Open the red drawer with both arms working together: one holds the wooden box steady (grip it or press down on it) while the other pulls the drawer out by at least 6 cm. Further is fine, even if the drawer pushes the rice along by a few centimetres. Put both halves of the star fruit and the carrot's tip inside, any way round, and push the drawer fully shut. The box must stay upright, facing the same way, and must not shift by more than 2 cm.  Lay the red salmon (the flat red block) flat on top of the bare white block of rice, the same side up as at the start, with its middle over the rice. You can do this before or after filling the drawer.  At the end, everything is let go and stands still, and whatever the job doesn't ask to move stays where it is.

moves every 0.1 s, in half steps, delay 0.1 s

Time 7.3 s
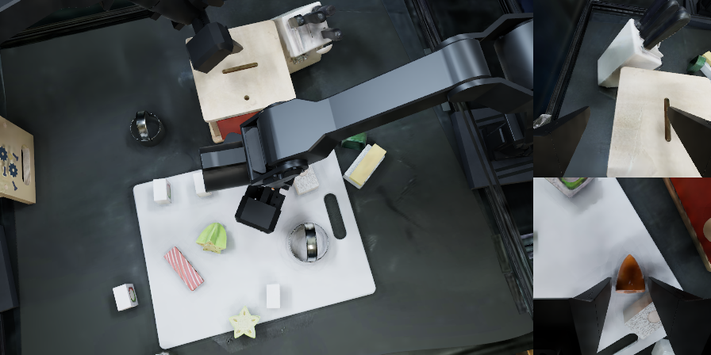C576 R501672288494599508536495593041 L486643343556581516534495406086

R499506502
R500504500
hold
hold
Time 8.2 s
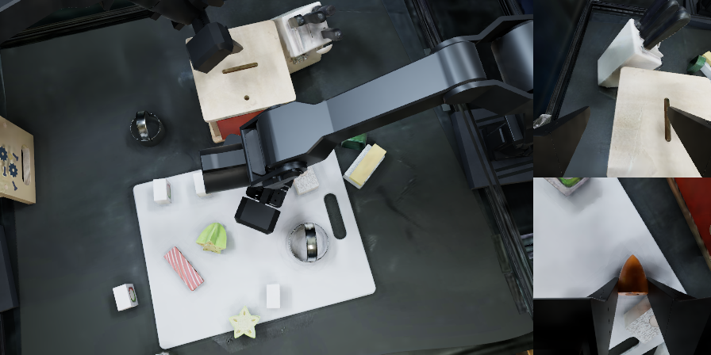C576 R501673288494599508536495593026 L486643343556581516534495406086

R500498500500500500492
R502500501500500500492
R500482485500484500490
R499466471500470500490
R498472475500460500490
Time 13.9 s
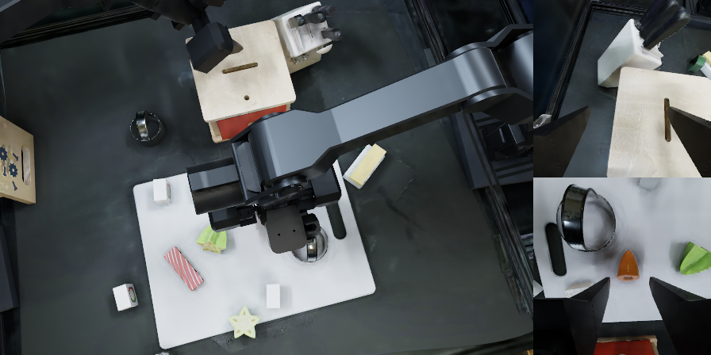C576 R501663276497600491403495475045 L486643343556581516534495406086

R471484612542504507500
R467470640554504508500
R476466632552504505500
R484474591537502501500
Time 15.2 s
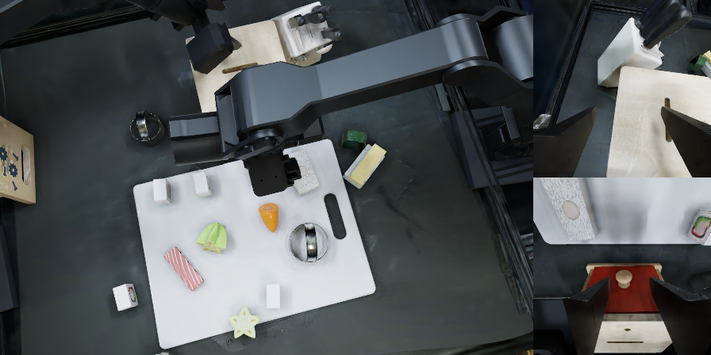C576 R495658306493595530403500475045 L486645343556581516535495406051

R498512508 L503514497500500500460
R500514506 L503514495500500500471
R498512506 L503510497500500500482
R498510506 L503506497
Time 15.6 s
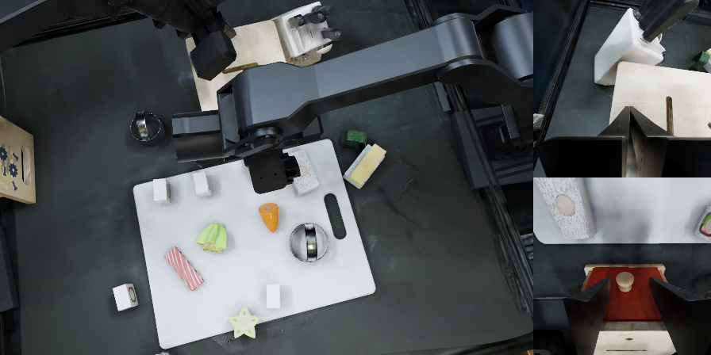C576 R495660307492595530403500475045 L486647342556582516535495406000

R499510504 L501510496
R501510504 L501510498
R501510504 L501508498
R499510504 L501506496
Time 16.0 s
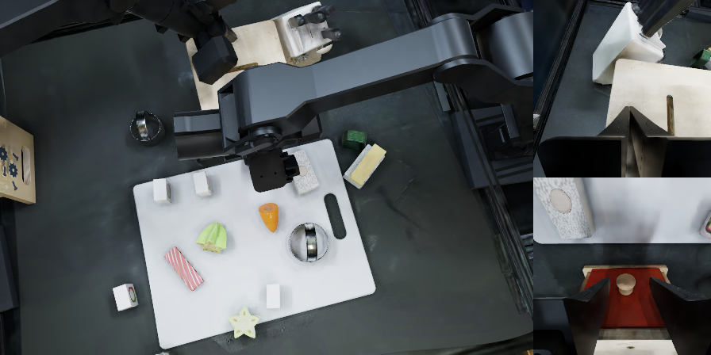C576 R495662308493595530403500475045 L487649342556582516535495406000

R499508504 L503506497
R499508504 L502512494
R501510502 L502514494
R499508502 L503514495
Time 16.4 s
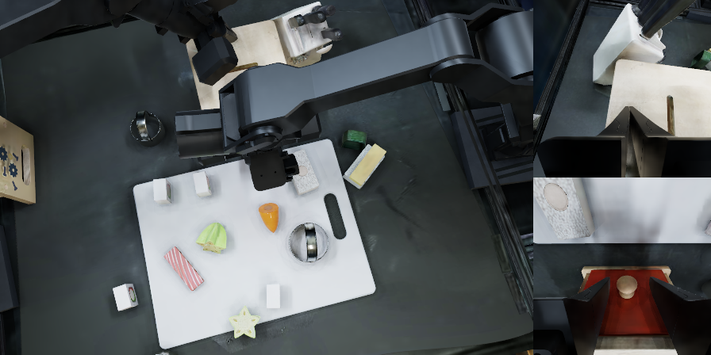C576 R495664309492595530403500475045 L487649342556581517535496406000

R501508504 L504518493
R501508504 L504520493
R499506504 L504518493
L502518494
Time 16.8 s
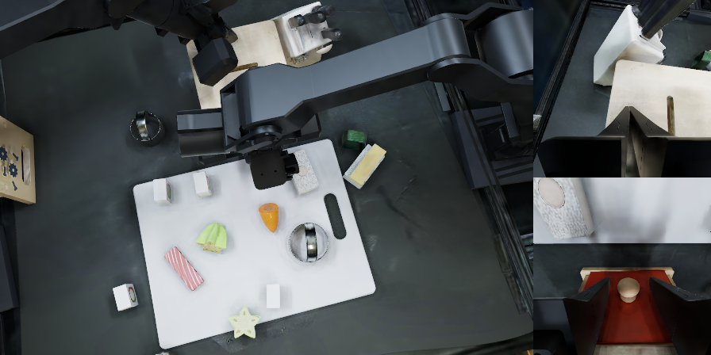C576 R495665310493595530403500475045 L487649342557580518535496407000

L502516494
L502518492
L502516492
L502516494
L502516494
L504516493
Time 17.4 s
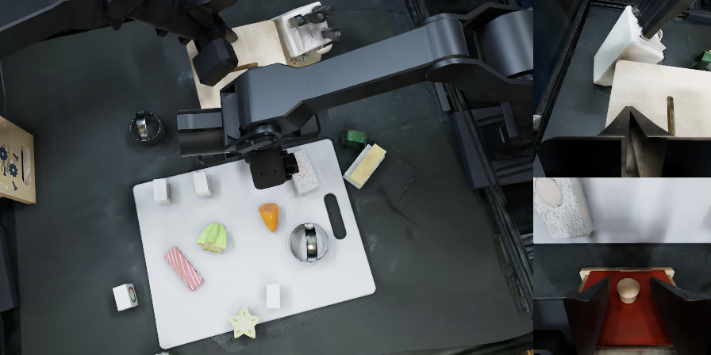C576 R495666310492595530403500475045 L487649342557580518535496407000

L502516494
L502514492
L502518494
L502516492
L501516496
L502518494
L504516493
L502516492
R500498500500500500466 L502516492
R500500500500500500466 L502516492
R500498500500500500481 L504514493
R498500499499500502493 L502516494
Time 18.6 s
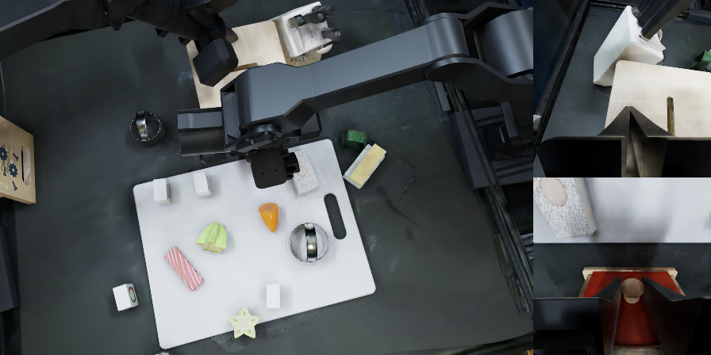C576 R495666310494595530403501475020 L487649342557580518535497406000

R498498499499500502493 L502518494
R496500499499500502493 L502516494
R501500488 L504514493
R504498476 L502516494
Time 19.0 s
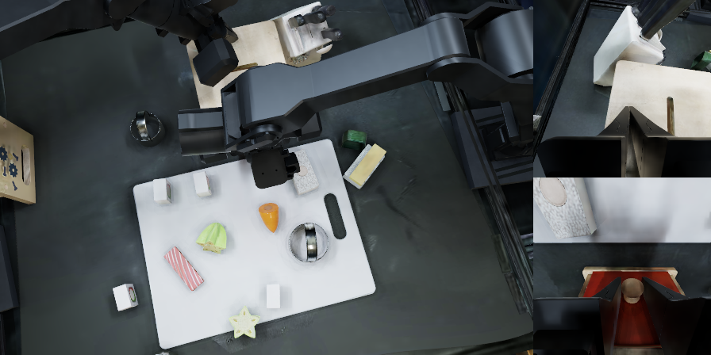C576 R495666310493595530403501475020 L487649342557580518535496407000

R506500469 L502516492
R506500469 L502516494
R506500469 L501516496
R504498468 L502516494
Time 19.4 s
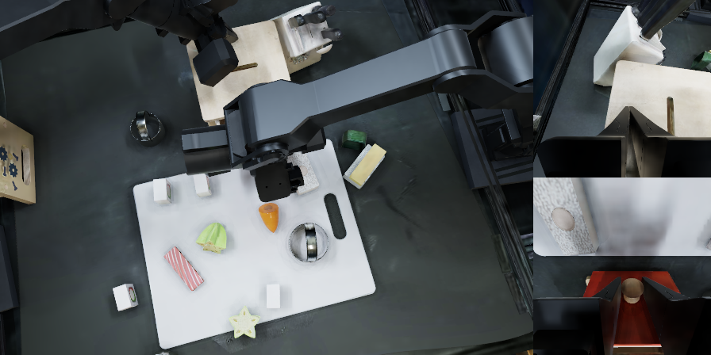C576 R497666304493595531403501475020 L487649342557580518535496407000

R506500470 L502516494
R505500474 L502516494
R504500476 L502516494
R504500478 L502516494
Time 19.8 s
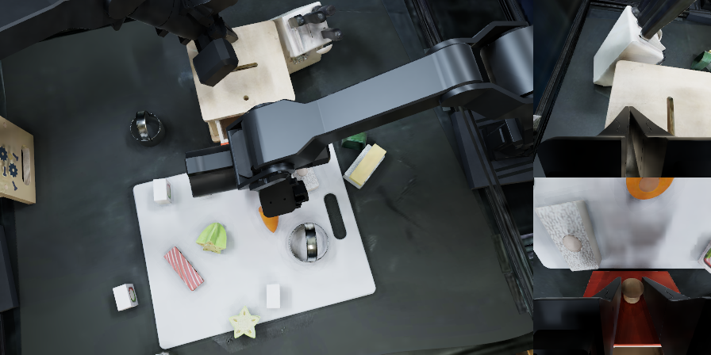C576 R498666299493595531403501475020 L487649342557580518535496406000

R504498478 L502516494
R503500480 L502516494
R503500482 L502518494
R502500484 L502516494
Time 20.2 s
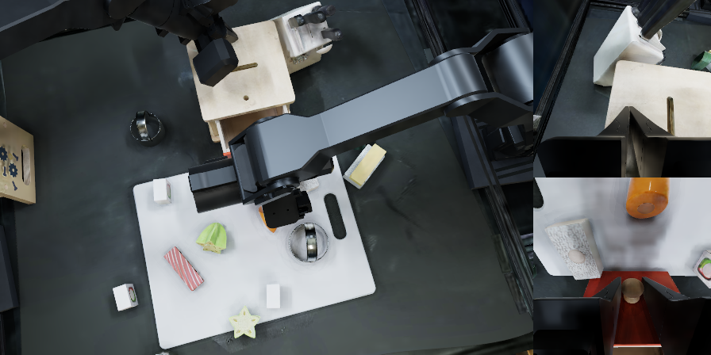C576 R499666295493595531403501475020 L487649342557580518535496406000

R502500486 L502516494
R501500488 L502516494
R501498488 L502516494
R501498488 L502516494
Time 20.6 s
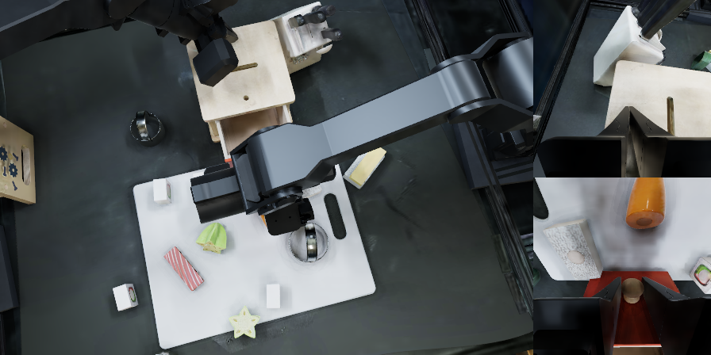C576 R500666293493595531403501475020 L487649342557580518535496406000

R501500490 L502516494
R501500490 L502516494
R501498490 L502516494
R501498490 L502516494
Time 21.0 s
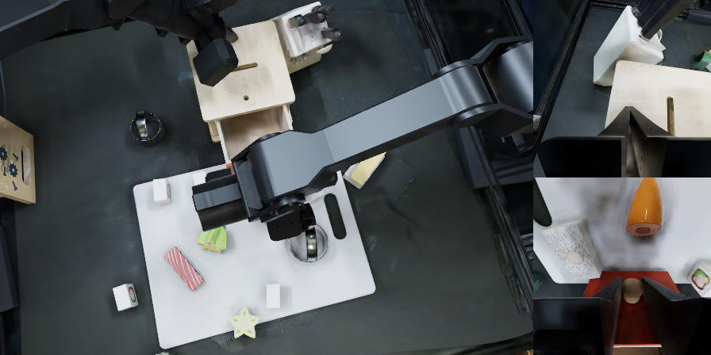C576 R500666291493595531403501475020 L487649342557580518535496406000

R501498490 L502516494
R501498490 L502516494
R501500490 L502516494
R501500490 L502516494
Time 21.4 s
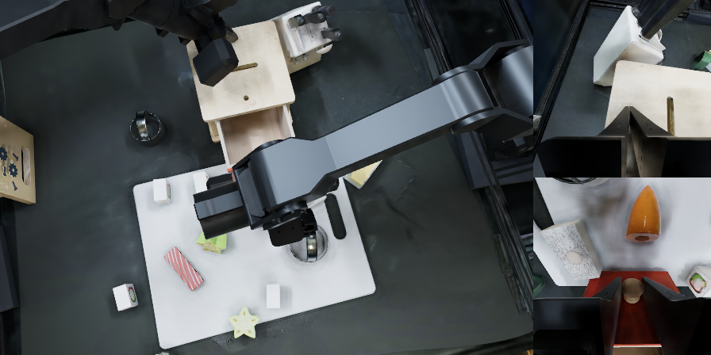C576 R501666289493595531403501475020 L487649342557580518535496406000

R501500490 L502514494
R500500494 L500516494
L501516496
L502516492
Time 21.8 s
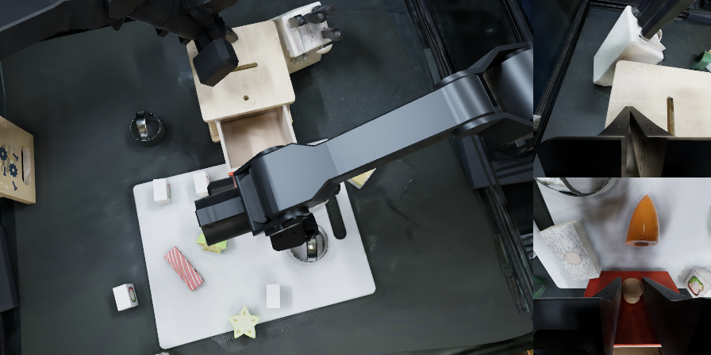C576 R501666288493595531403500475020 L487649342557580518535496406000

L502514494
L502516494
L504514493
L502516494
L502516494
R500498500498500499540 L502516494
R500500500498500499540 L502516494
R501500498500500500533 L502516494
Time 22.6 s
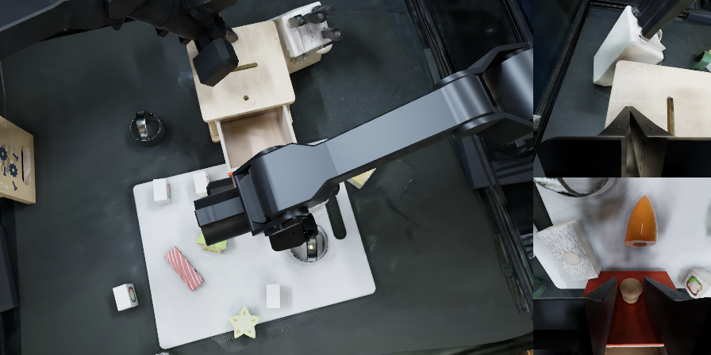C576 R501666288492595530403500475041 L487649342557580518535496406000

R500500500500500500512 L502516492
L501514496
L500518494
L502516494
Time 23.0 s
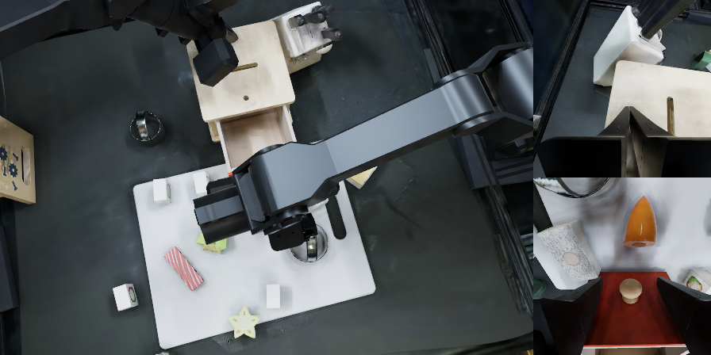C576 R500666288492595530403500476063 L487649342557580518535496406000

R506472483 L502516494
R511444468 L502516494
R504444453492508500500 L502516494
R496458451481516501500 L502514494
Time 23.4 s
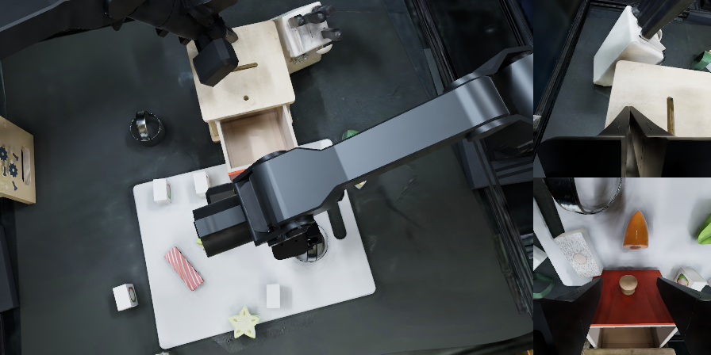C576 R501659283492595529403500476063 L487649342557580518535496406000

R495480472485512502500 L502516494
R499494489496504501500 L502514494
L502514494
L502514494
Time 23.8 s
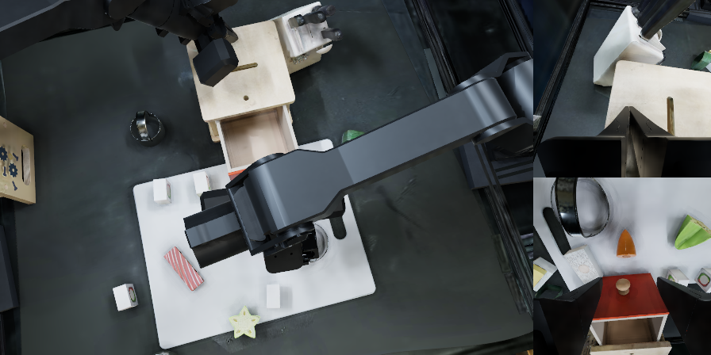C576 R500655278493597523402497483063 L487649342557580518535496406000

L503516495
L502514494
L500518494
L501516496
L502516494
L502516494
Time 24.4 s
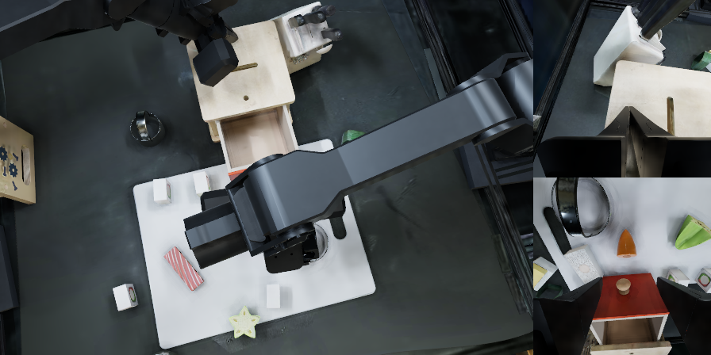C576 R501655278493597523402497483063 L487649342557580518535496406000

L502516494
L500516494
L502514494
L502516494
L502516494
L501514496
L502516494
L502518492
R496502491496504501500 L502518492
R486506465486512505500 L502516494
R477512432477522510500 L502516494
R469512399465530514500 L502518494
R465510379458534512500 L500516494
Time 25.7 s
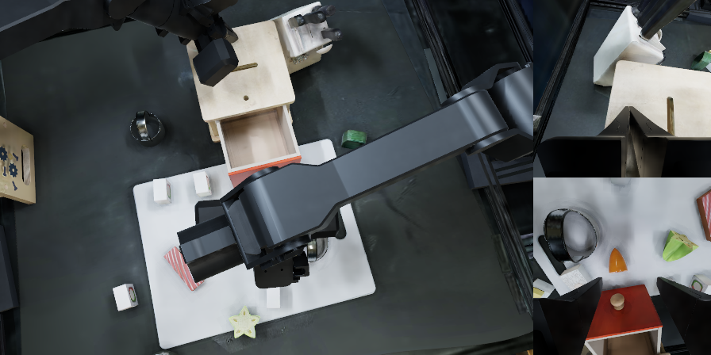C576 R497657269490599513401491494063 L487649342557580518535496406000

R470508370452536508500 L502516494
R476504372454534502500 L502516494
R483502384459530500500 L501514496
R489498408468522498500 L502518492
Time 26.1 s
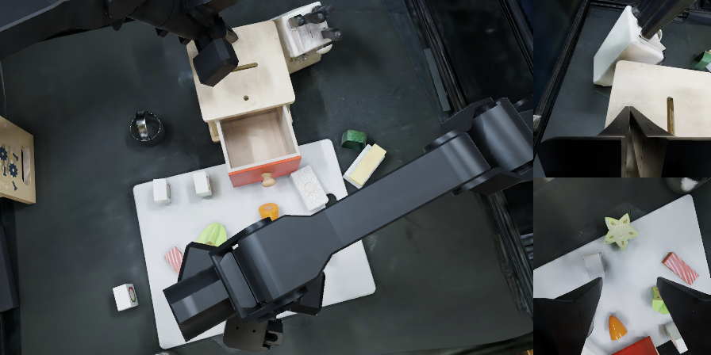C576 R492659244486598487403489522063 L487649342557580518535496406000

R496500443480514497500 L502516494
R500500477492506498500 L502516494
R499500496 L501514496
L502514494
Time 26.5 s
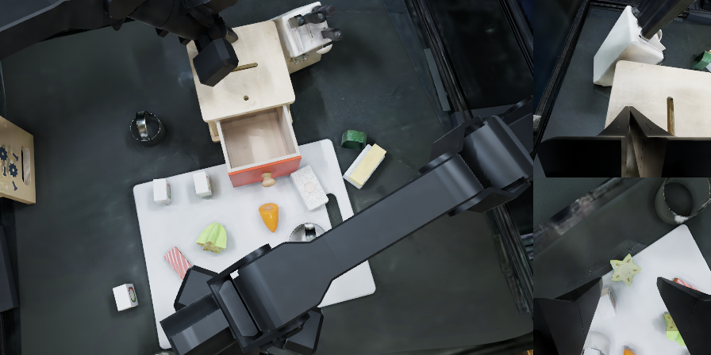C576 R491659234486596477405493531063 L487649342557580518535496406000

L502516494
L502516494
L502516494
L502516494
L502516494
L501516496
L502514494
L502516494
L502516494
R501510498 L502518492
R500518494 L502516494
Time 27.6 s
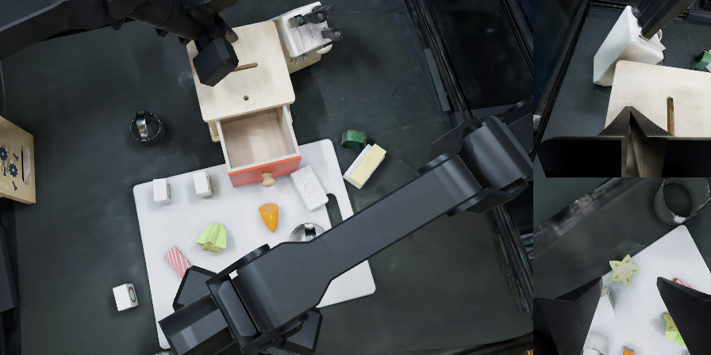C576 R491660234486596477405493531063 L487649342557580518535496406000

R499524496 L502516494
R499522496501498498500 L502516494
R499516496 L502516494
R499514496 L502514494
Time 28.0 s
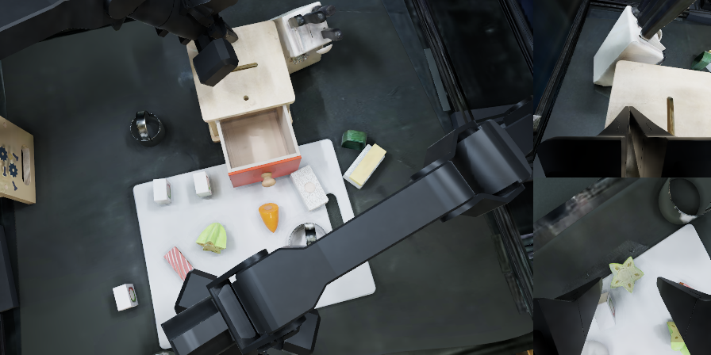C576 R491664233486596477405494531063 L487649342557580518535496406000

R499514496 L502516494
R499512496 L502516494
R499512498 L502516494
R501510496 L501518496
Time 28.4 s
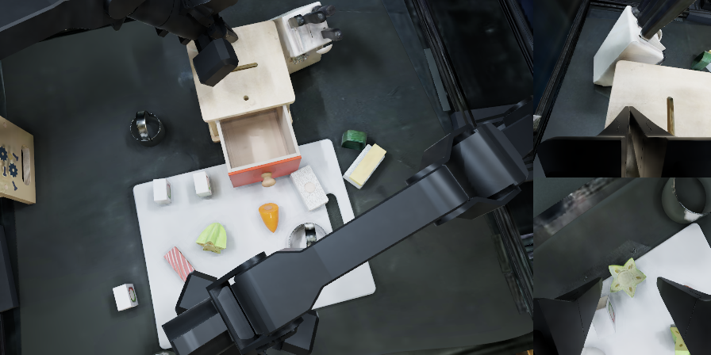C576 R491666232486596477405494531063 L487649342557580518535496406000

R499510498 L502514494
R499510498501498498500 L502516494
R499508498 L502516494
R499508498 L502516494
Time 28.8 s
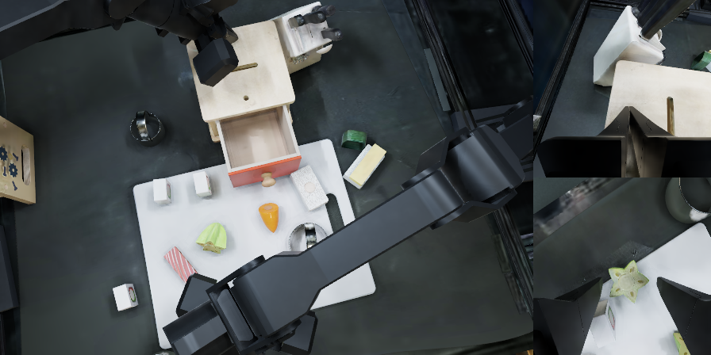C576 R491668232487596477405495530063 L487649342557580518535496406000

R501510496 L502516494
R501510496 L502518492
R501508496 L502516494
R499508498 L502516492
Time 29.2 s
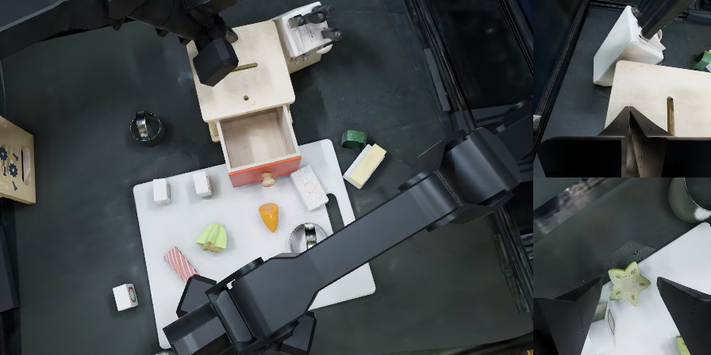C576 R491670231487596477405495530063 L487649342557580518535496406000

R499510498 L502516492
R498506499 L502516494
L502514494
L502516494
